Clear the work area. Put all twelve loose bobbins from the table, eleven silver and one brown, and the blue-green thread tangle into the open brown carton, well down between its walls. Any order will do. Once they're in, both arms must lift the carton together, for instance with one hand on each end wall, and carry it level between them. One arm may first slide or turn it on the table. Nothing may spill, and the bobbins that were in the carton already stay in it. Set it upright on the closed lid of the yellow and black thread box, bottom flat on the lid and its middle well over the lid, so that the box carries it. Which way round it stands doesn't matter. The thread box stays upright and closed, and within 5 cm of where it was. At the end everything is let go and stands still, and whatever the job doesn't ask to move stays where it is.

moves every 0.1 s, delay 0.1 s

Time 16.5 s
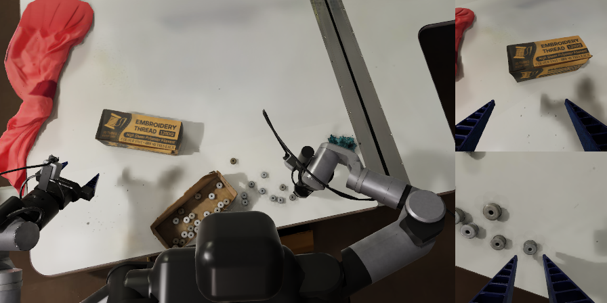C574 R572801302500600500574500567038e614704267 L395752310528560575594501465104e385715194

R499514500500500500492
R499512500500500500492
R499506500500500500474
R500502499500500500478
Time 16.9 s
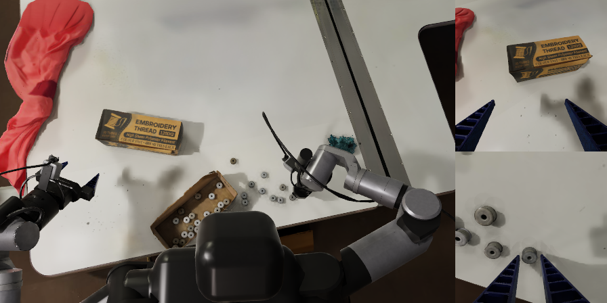C574 R572805301500600500574500567021e614705268 L395752310528560575594501465104e385715194

R500499500500500500489
R499497500500500500490
R499488500500500500490
R499479501500500500490
R498484504
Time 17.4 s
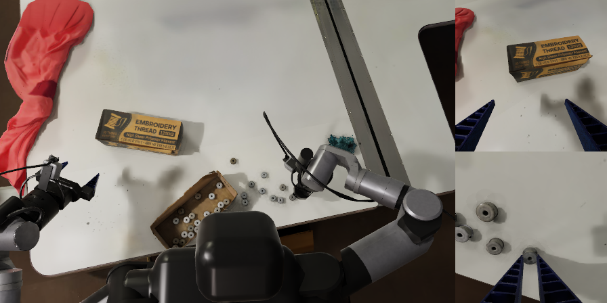C574 R572801301500600499575500566020e614704267 L395752310528560575594501465104e385715194

R498494503
R498498501
R498498501
R498498501
hold
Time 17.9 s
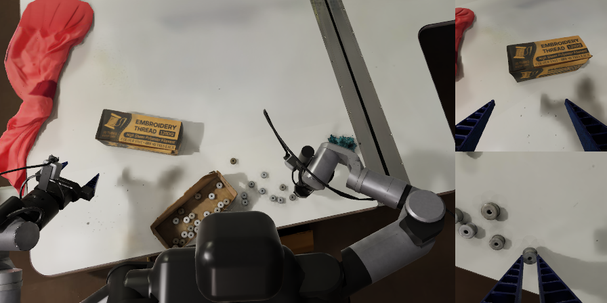C574 R572800301500600500575500566020e614703267 L395752310528560575594501465104e385715194

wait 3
R490492499
R481483498
R467473498
R458466497
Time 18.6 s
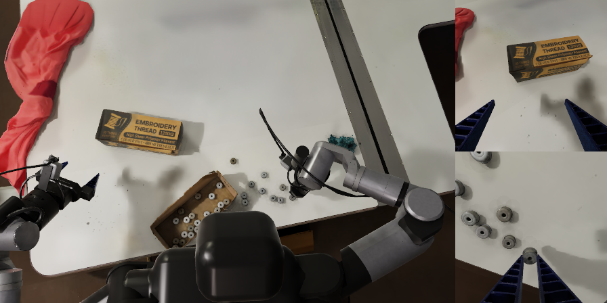C574 R566795300500600499575500566020e612702270 L395752310528560575594501465104e385715194

R455464498
R457466498
R462474498
R467481499
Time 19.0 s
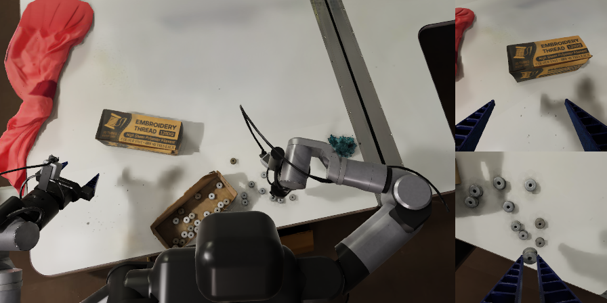C574 R547780298500600499575500567020e603701280 L395752310528560575594501465104e385715194

R468488498
R466493499
R466497498
R467499498
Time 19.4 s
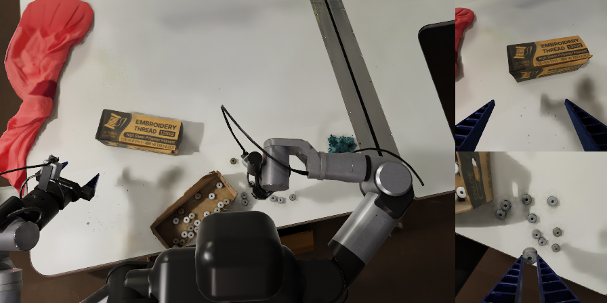C574 R534777296500600500574500567020e594701288 L395752310528560575594501465104e385715194

R467500497
R466501498
R466501498
R466501498
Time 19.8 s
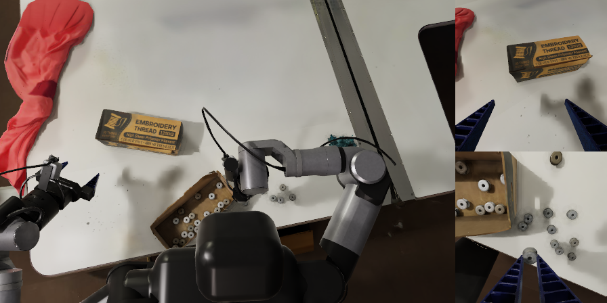C574 R520777294500600499574501567020e580702295 L395752310528560575594501465104e385715194

R466500499
R466500499
R467501499
R467501499
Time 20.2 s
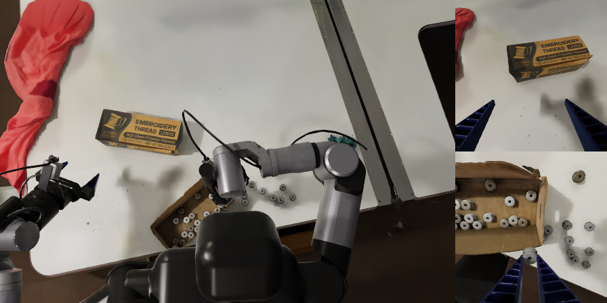C574 R503777291500600499574501567020e564703298 L395752310528560575594501465104e385715194

R468507499e467497503
R469513499e469500501
R480521500
R488526501
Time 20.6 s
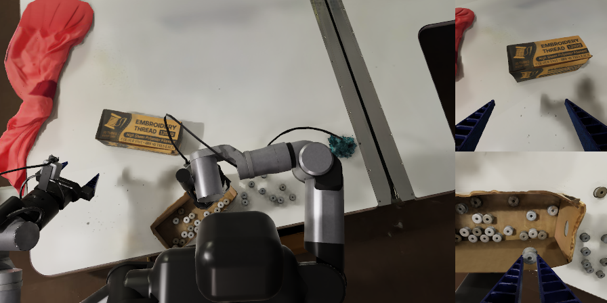C574 R491781290500600500574500568020e552704299 L395752310528560575594501465104e385715194

R496528500
R500526500
R501523500
R501520500
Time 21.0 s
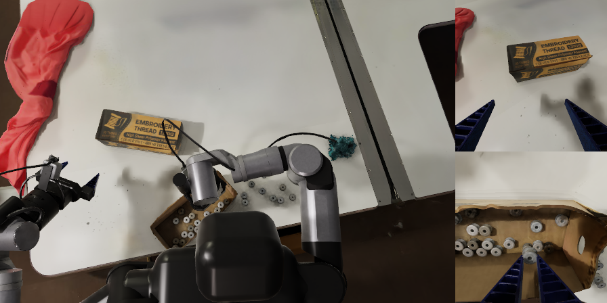C574 R490791290500600500574500567020e550709299 L395752310528560575594501465104e385715194

R501513500
R501512500
R500512500
R501512500
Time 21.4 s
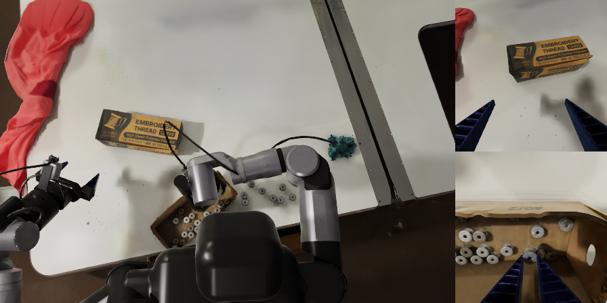C574 R490796290500600500574500567020e549711299 L395752310528560575594501465104e385715194

R501507501
R501506501
R501508501
R501510500
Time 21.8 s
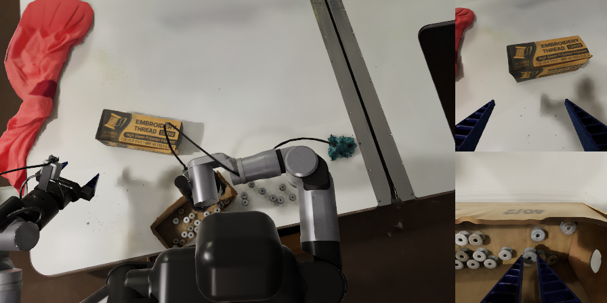C574 R490798290500600500574500567020e549713299 L395752310528560575594501465104e385715194

R501507500
R501503500500500500514
R501500500500500500512
R501500500500501500508
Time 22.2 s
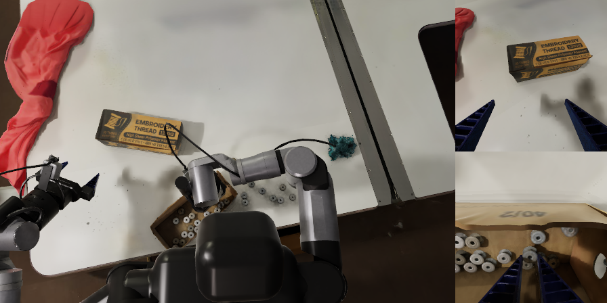C574 R490799290500600500574500567027e549713299 L395752310528560575594501465104e385715194

hold
hold
hold
R500487501
R500474500
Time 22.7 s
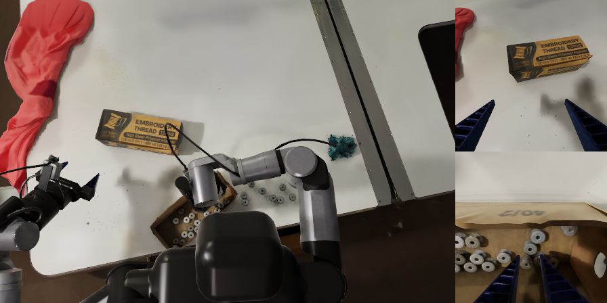C574 R491797290501600499575500567031e550711299 L395752310528560575594501465104e385715194

R500457502
R502447501
R511454503501499501508
R522467503501499501508
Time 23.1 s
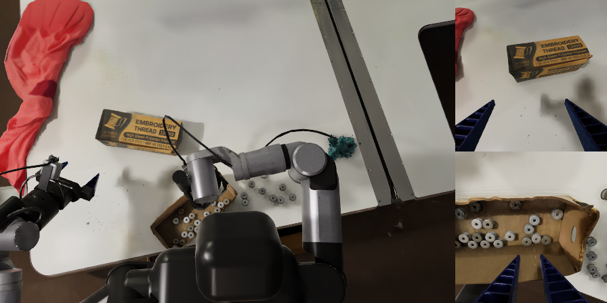C574 R492779290500600500574500567034e554703299 L395752310528560575594501465104e385715194

R531483502
R533493501
R536500499
R535502499
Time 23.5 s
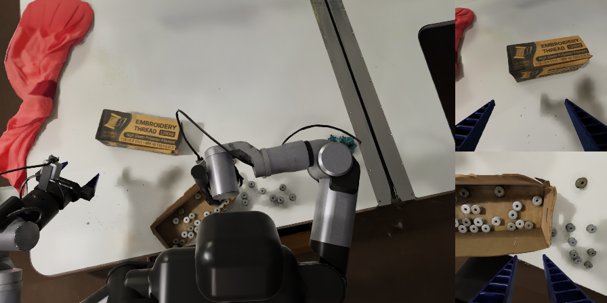C574 R506774292500600501574500567038e567699298 L395752310528560575594501465104e385715194

R535505500
R534507500
R534509500
R533511500
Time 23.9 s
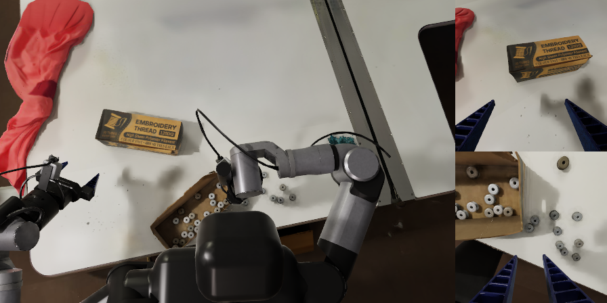C574 R521776293500600500574500567038e581700294 L395752310528560575594501465104e385715194

R533514500
R533516499
R532517498
R531519499
